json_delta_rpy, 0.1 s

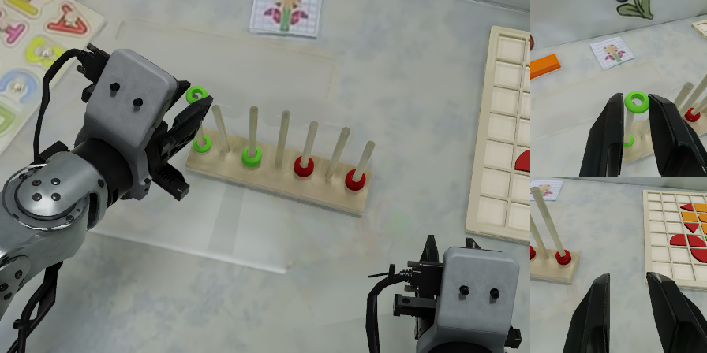R 318 -129 88, 90 12 -42, 13 -99 0, 25. L 383 105 122, 84 -35 -42, -39 -92 -2, 18. Camera 117 -24 711, 34 9 -94, 24 -97 0

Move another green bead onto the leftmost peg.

{"left": {"position": {"x": -0.4, "y": 0.0, "z": 0.0}, "grip": 0.07}}
